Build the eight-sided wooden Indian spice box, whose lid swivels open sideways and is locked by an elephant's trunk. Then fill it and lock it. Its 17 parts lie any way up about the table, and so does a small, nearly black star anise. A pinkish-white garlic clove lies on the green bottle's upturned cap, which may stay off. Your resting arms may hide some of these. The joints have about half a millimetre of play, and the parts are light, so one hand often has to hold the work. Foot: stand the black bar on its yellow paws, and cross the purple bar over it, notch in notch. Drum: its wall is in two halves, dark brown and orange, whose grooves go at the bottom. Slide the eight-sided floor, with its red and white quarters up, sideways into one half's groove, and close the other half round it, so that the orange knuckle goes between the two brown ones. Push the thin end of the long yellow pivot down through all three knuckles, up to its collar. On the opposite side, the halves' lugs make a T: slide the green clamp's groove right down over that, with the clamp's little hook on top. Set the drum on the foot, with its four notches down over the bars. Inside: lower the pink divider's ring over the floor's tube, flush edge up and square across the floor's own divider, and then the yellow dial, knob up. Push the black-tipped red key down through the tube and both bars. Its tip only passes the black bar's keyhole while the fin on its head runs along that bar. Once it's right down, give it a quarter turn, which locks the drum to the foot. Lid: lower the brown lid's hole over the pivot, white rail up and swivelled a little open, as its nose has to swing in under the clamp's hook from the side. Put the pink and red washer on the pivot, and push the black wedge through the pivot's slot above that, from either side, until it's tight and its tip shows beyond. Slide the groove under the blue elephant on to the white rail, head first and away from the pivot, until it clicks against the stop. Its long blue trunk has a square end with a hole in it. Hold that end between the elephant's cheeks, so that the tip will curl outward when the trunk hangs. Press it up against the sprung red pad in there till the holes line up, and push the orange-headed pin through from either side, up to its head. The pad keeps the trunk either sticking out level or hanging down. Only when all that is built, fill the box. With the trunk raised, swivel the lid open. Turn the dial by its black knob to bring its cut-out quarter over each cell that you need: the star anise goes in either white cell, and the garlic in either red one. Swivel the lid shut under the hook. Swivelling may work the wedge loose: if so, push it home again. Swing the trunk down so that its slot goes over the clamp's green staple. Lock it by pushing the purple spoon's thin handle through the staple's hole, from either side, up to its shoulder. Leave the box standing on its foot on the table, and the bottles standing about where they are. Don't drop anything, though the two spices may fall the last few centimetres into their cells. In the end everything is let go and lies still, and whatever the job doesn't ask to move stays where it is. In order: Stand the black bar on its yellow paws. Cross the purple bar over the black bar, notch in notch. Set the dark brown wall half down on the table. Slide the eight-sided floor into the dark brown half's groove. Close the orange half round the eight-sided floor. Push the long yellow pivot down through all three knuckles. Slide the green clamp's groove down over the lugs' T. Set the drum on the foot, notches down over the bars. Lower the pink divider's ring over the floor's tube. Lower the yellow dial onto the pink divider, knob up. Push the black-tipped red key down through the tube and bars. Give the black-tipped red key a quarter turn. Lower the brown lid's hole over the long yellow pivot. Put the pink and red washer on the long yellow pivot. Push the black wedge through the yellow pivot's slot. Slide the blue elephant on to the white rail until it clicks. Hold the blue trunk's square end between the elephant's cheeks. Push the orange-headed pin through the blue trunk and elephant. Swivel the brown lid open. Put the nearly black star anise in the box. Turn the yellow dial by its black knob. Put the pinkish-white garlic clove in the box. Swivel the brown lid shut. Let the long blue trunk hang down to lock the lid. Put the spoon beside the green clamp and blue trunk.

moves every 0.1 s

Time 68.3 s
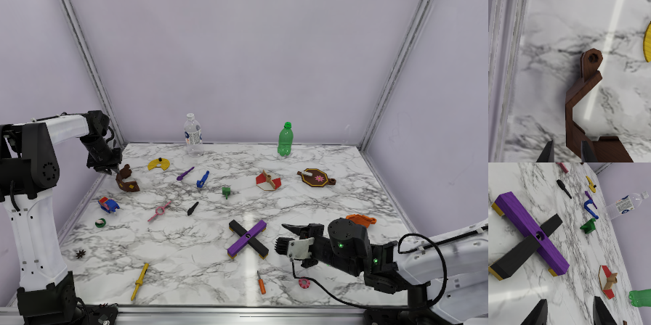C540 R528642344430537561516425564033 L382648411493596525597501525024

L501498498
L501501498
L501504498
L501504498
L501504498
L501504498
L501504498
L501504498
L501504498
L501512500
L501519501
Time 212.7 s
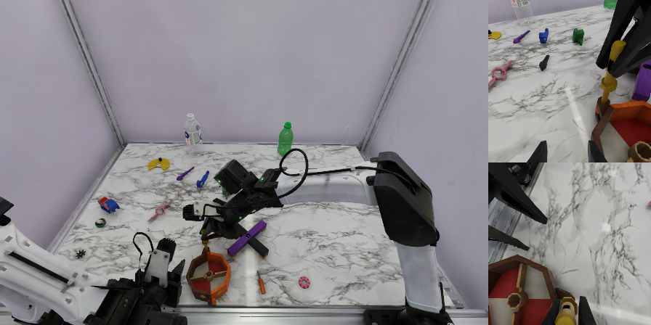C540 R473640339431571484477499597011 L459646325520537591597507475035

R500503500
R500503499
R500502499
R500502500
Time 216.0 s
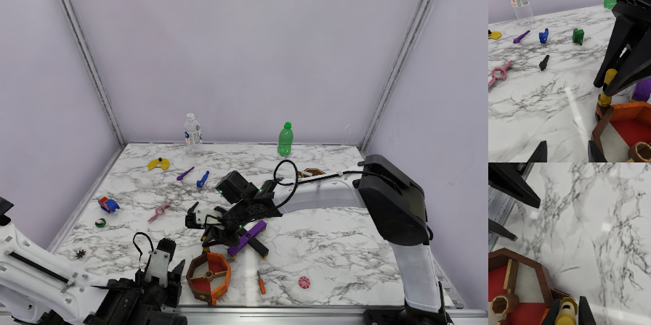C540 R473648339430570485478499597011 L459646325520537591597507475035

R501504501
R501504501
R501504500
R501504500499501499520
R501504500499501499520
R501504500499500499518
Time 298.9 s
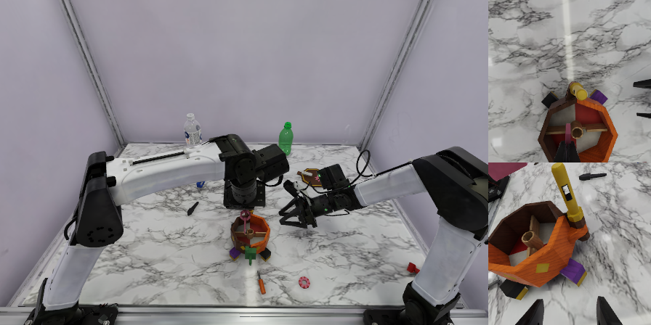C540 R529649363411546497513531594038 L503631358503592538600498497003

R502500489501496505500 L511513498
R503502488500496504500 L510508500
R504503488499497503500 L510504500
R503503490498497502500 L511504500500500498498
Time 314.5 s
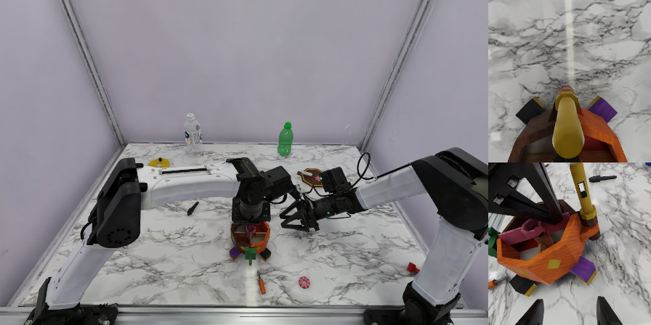C540 R530650360410543494508531595039 L506648359502594535600499499003

L501509500
L501508501
L501507501
L501507501
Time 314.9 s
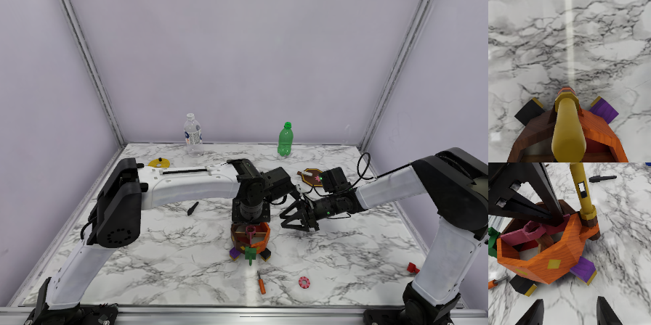C540 R530650360410543494508531595039 L506649359502594535600499499003

L501506501
L501504501
L501503500
L500503500
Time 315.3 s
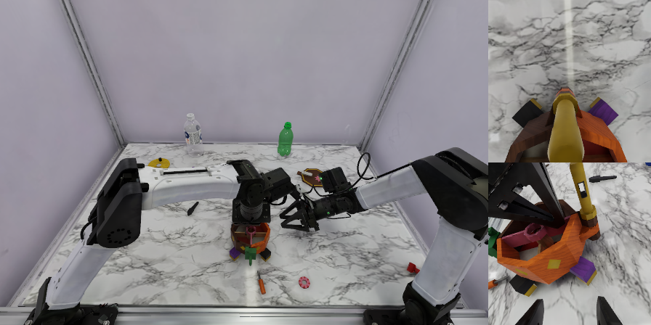C540 R530650360410543494508531595039 L507649359502594535600498499003

L500503500
L499503500
L500503500
L500503500
L500503500
L500502500
hold
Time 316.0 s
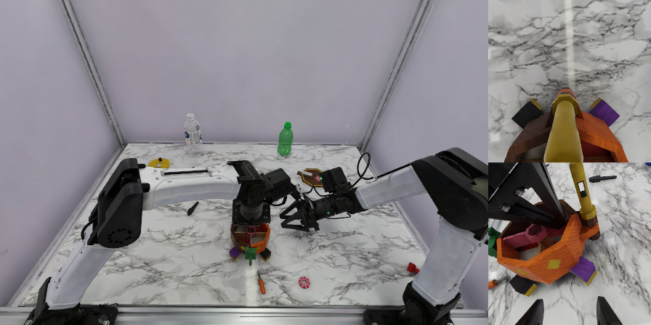C540 R530650360410543494508531595039 L507649359502594535600499499003

hold
L500499500
L500497499
L500495499
L500493499
L499491499
L499489499
L500488499
L501488500
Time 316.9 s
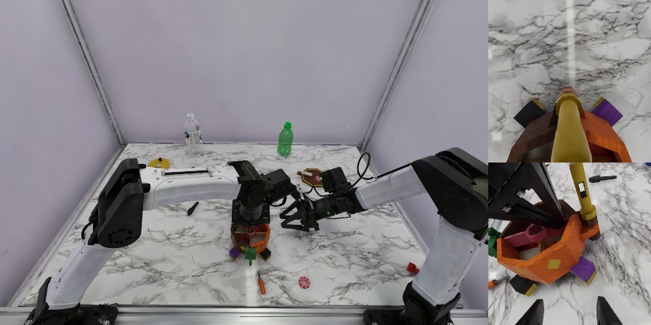C540 R530650360410543494508531595039 L506650359501594535600500499003

L502488500
L502488500
L502488500
L502488500
L502489500
L501493500
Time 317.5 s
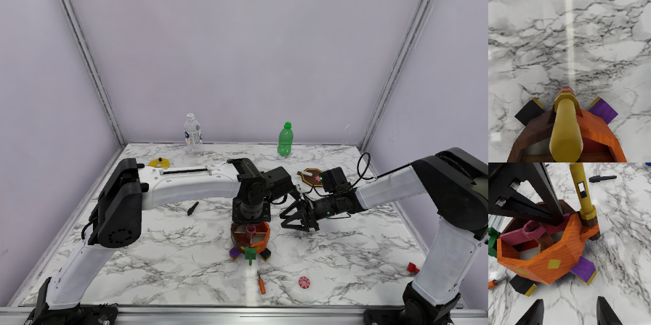C540 R530650360410543494508531595039 L507648359501594535600499499003

L500495500
L500497499
L500497500
L501497500
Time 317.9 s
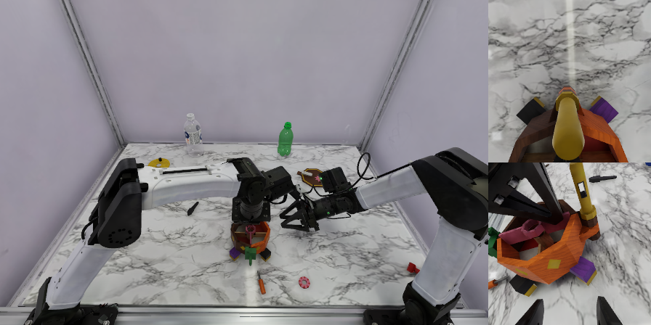C540 R530650360410543494508531595039 L506648359501594535600499499003

L501497500
L500497500
L500498500
L500497500
L500498500
L500498500
L500498500
L500498500
L500500500
L500502500
L500503500
L500504500
L500506500
L500507500
L500508500
L500508500
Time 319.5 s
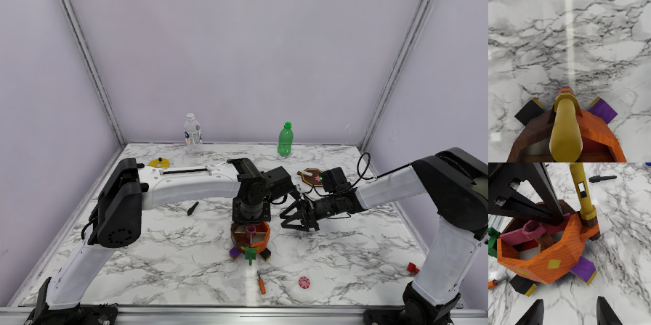C540 R530650360410543494508531595039 L507648359502594535600499499003

L499508500
L499507500
L499506500
L500505499
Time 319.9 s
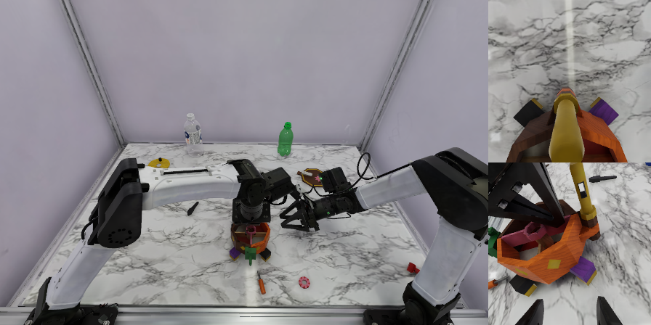C540 R530650360410543494508531595039 L507649359502594535600499499003

L499505499
L499504499
L500502500
L501500500
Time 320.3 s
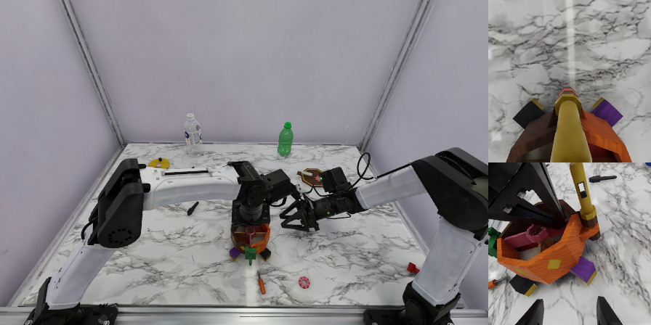C540 R530650360410543494508531595039 L506650359501594535600499499003

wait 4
L501502500
L501505499
L501507499
L500508499
L500507499
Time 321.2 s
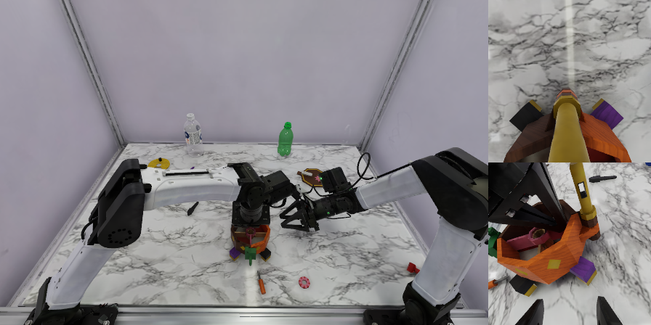C540 R530650360410543494508531595039 L507651359502594535600499499003

L500506499
L500506499
L500505499
L500504499
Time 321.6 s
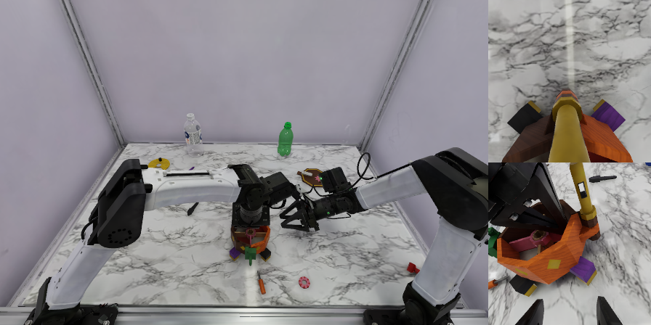C540 R530650360410543494508531595039 L507652359502594535600499499003

L500503499
L500503499
L500503499
L500503499
L500502499
L500502499
L500502499
L500502499
L500502499
hold
L500502500
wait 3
L500503500
L500504500
L500505499
L500504500
L500504500
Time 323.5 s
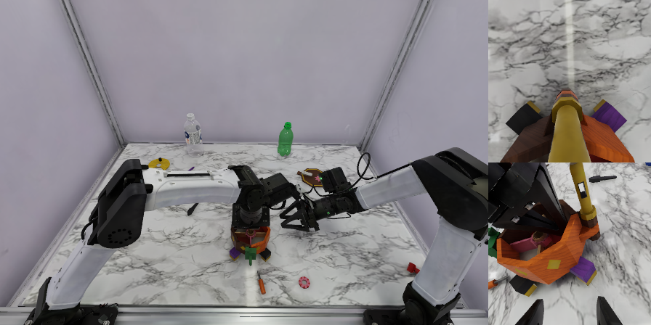C540 R530650360410543494508531595039 L507653359502594535600499499003

L500503500
L500503500
L500503500
L500503500
L500503500
L500502500
L500502500
L500502500
L500502500
hold
L500502500500500500514
L500502500500500500508
L500502500500500500506
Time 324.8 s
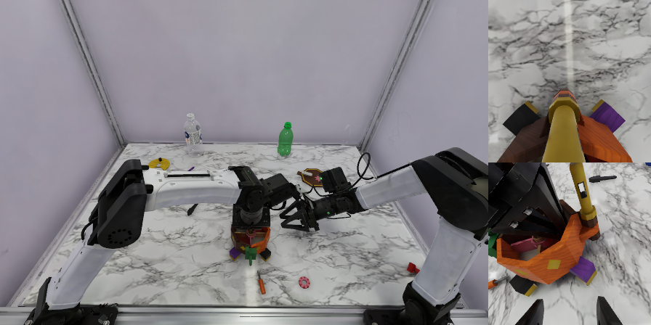C540 R530650360410543494508531595039 L507653359503593536600498499012

L498501500
L497501500
L497501500
hold
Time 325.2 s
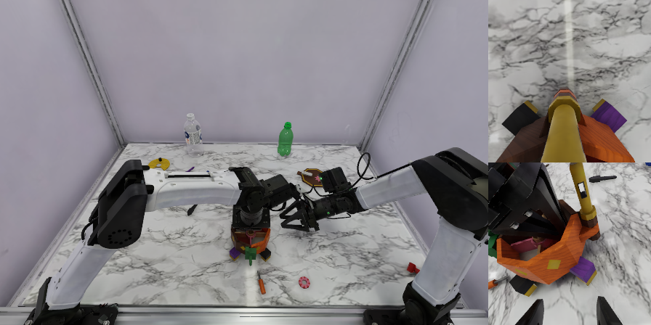C540 R530650360410543494508531595039 L507654358502593535600498498011

L499498500
L499498500
L499498500
L499498500
L499498499
L499498499
L499498499
L499498500
L499498500
L499498500
L500498500
L500498500
L500498500
L501498500
L501498500
L500492499
L500487497
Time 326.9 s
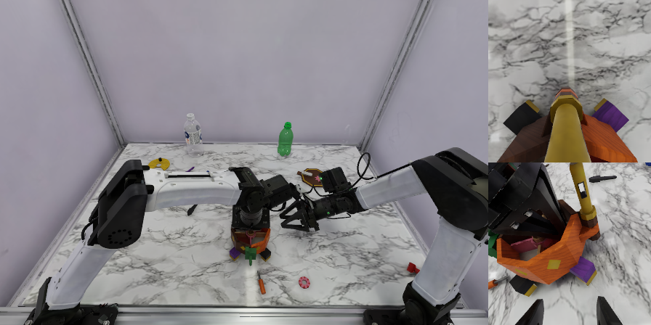C540 R530650360410543494508531595039 L506654358501594535600499499011

L499478495
L500468493
L497451491503500496500
L492436489504500493500
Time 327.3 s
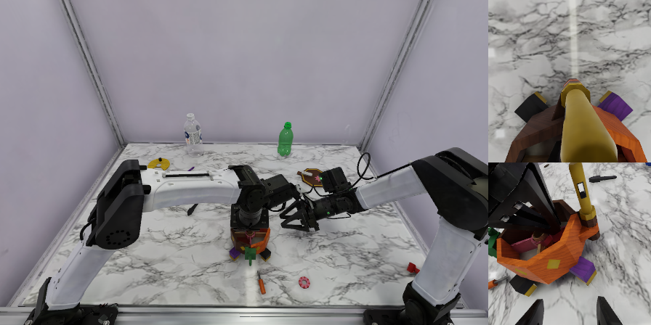C540 R530650360410543494508531595039 L505650356500594534600501499011

L484421491505500491500
L475415494505499490500
L464426506504500492500
L457440518503502495500
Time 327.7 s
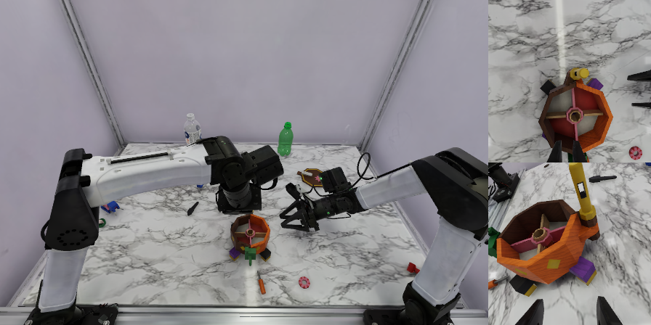C540 R530650360410543494508531595039 L499625353511592539599489498011

L457462533502503498517
L461477541501504500517
L468487540500507501511
L481493526500507501500
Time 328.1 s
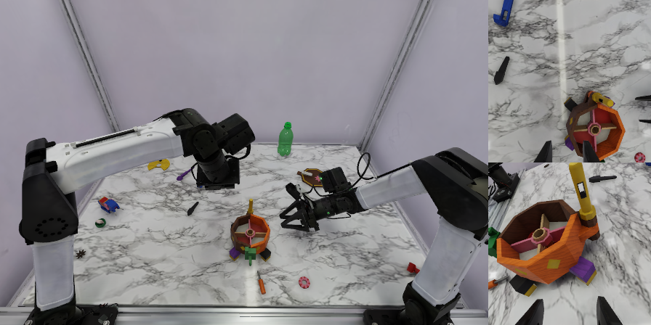C540 R530650360410543494508531595039 L487617365511591540599488498027

L483493527500508500500
L483492530501508499500
L479490539502508498500
L483490534503507498500
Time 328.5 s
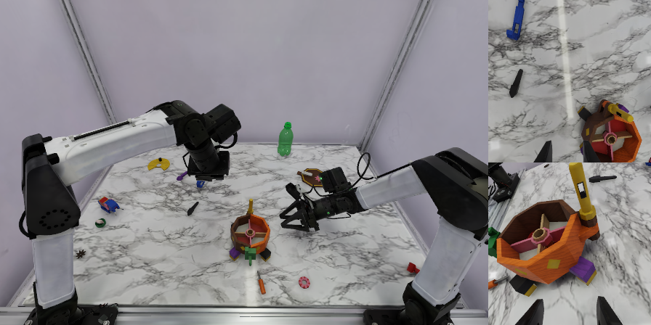C540 R530650360410543494508531595039 L480617373511592537599491494027

L485489535504508497500
L487489536505509497500
L484489543506509496500
L487489538506506496500
